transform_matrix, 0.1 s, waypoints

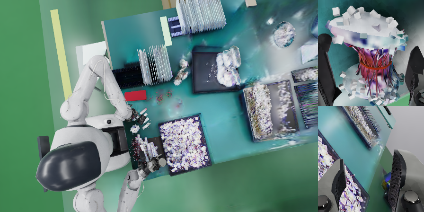R 429 -130 213, 89 44 12, 17 -57 81, 39. L 253 186 30, 10 -8 -99, -64 -77 0, 60. Camera 440 71 1373, 2 12 -99, 98 -19 0
right matrix: -0.419 0.169 0.892 0.429 0.698 -0.569 0.435 -0.130 0.581 0.805 0.121 0.213; gripper: 0.039
left matrix: 0.760 -0.642 0.100 0.253 -0.637 -0.767 -0.079 0.186 0.127 -0.003 -0.992 0.030; gripper: 0.060

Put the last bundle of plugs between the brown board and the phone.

right matrix: -0.420 0.168 0.892 0.429 0.698 -0.569 0.436 -0.130 0.581 0.805 0.121 0.213; gripper: 0.040
left matrix: 0.763 -0.639 0.099 0.252 -0.633 -0.769 -0.082 0.185 0.129 0.000 -0.992 0.030; gripper: 0.061
